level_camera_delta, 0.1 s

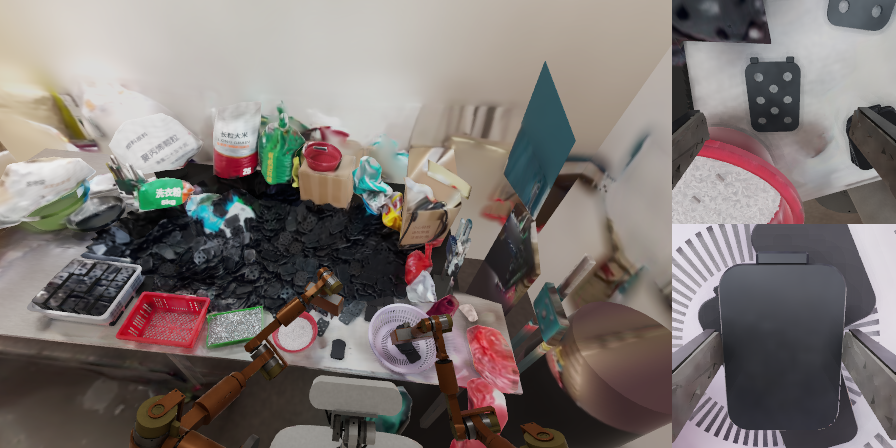R 309 1271 573, -5 97 26, 99 1 16, 54. L -34 1218 665, 0 100 -1, 88 0 -48, 68. Camera 1322, 1 71 70, 100 -1 0

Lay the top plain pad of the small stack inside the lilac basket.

R500504499500500500520 L497511502499500501498
